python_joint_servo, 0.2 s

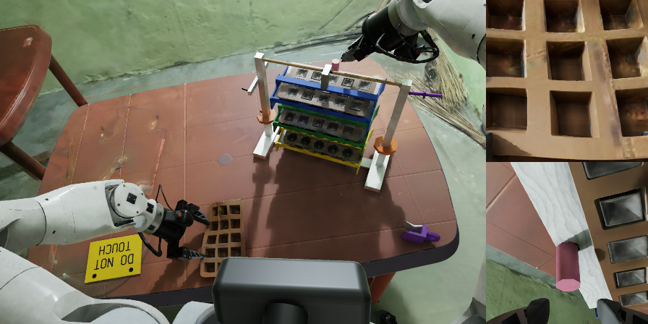R joints 34 -75 -67 -47 -68 -24 -54, 645 -119 323, 36 49 -79, -80 60 0, 29. L joints -30 -25 77 -102 -45 -12 -34, 305 241 17, 0 -57 -82, -100 -1 0, 82. Camera -4 -11 851, 54 17 -82, 9 -99 -14
right.servo_j([0.586, -1.308, -1.177, -0.822, -1.189, -0.423, -0.941])
right.gripper.move(0.029)
left.servo_j([-0.517, -0.429, 1.338, -1.788, -0.783, -0.202, -0.595])
left.gripper.move(0.082)

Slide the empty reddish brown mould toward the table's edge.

right.gripper.move(0.030)
left.servo_j([-0.495, -0.458, 1.316, -1.816, -0.802, -0.175, -0.563])
